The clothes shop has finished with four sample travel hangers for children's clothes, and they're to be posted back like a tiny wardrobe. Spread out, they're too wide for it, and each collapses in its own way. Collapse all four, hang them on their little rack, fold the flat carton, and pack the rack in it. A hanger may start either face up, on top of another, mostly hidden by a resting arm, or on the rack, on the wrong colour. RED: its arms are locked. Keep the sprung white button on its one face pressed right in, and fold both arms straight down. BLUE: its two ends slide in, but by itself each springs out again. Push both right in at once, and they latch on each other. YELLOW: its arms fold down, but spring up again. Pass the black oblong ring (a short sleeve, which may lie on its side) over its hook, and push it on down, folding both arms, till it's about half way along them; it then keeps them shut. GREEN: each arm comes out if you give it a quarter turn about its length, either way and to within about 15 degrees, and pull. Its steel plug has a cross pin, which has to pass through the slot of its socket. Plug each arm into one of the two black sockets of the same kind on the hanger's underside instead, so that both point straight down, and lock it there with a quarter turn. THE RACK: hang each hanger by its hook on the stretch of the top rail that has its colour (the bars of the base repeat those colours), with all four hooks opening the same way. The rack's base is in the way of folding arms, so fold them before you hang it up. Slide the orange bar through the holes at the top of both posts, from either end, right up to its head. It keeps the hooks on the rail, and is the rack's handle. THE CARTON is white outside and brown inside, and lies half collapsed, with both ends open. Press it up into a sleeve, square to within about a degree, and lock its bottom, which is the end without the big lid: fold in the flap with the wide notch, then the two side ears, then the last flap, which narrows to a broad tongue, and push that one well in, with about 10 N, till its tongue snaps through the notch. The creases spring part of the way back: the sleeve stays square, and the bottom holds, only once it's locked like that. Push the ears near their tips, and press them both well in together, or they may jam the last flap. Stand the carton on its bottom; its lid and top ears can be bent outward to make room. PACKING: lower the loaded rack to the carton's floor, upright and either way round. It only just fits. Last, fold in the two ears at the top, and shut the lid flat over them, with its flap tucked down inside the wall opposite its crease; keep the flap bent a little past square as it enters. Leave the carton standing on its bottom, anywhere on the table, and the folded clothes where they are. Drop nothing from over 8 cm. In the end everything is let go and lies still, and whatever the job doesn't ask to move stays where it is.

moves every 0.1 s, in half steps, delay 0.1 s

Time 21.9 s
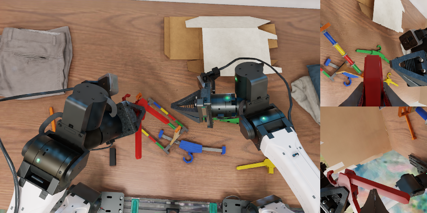C573 R502661300403524504521592466000 L485652294556568547574433509016

R447432426
R444422416502508500500
R445426424498512500500
R445428430496514498500
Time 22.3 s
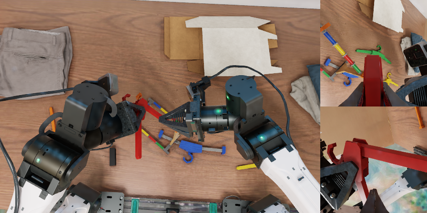C573 R493652288403524502522593470000 L485652294556568547574433509016

R447430435496516498500
R447428435498518500500
R463452462498518500500
R479478489498518502500
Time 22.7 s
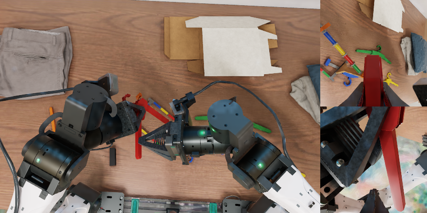C573 R483641274403525501524592469000 L485652294556568547574433509016

R481508509498518500500
R472524504498512500500
R464540500496508498500
R462558501492508495500
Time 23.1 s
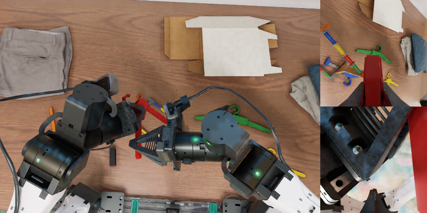C573 R479638273403523506520594471000 L485652294556568547574433509016

R476552502492508495500
R488538501492508495500
R512542495494506496500
R527554488496504496500
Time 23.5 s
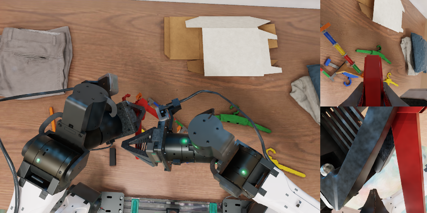C573 R475643274403524507521593469000 L485652294556568547574433509016

R539566487496504496500
R545558491
R546560503
R547564507
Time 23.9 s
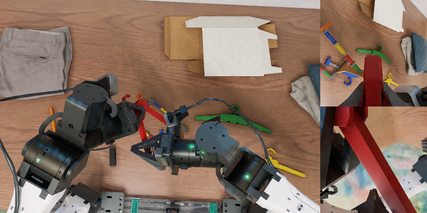C573 R480651273404525509521592468000 L485652294556568547574433509016

R543562513
R541560517
R536554524
R530552528498494500500
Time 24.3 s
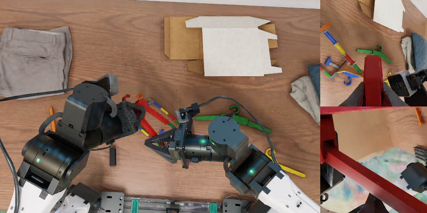C573 R487658278404525511520592467000 L485652294556568547574433509016

R519546521498494498500
R515544513496494498500
R511534507
R511536511
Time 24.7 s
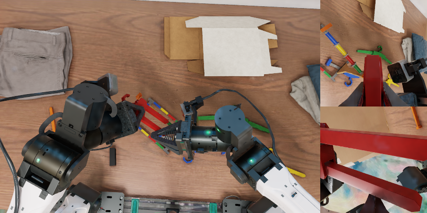C573 R490661282403523508520593468000 L485652295555569547574434509016

R509534509496502494500
R507534510496504494500
R510522499496506494500 L504498498
R511512487496508494500 L504498498
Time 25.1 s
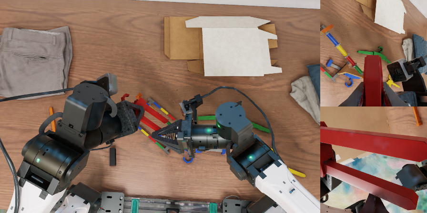C573 R490661282403522504520593469000 L484653295555569548575434510016

R533492490498508494500 L504498498
R552468496500508498500 L504500498
R563446506506506502500
R562426504510500505500
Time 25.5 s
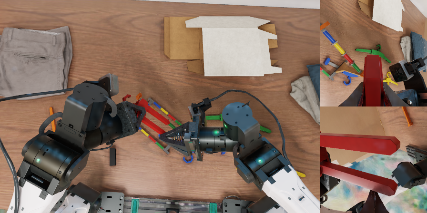C573 R496662282404528508523590462000 L485652294557568546574433509016

R540442495512494505500 L496502502
R515462487513492507500 L496502502
R501482484510492505500 L496502502
R501490486506494504500 L496502504
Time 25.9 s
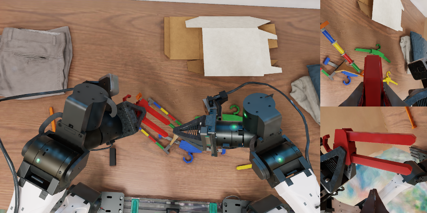C573 R503655283404526509522591464000 L485652294557568546573433508016

R501490490506496504500 L496502504
R501490490 L496502502
R501494492 L496502502
R500498496
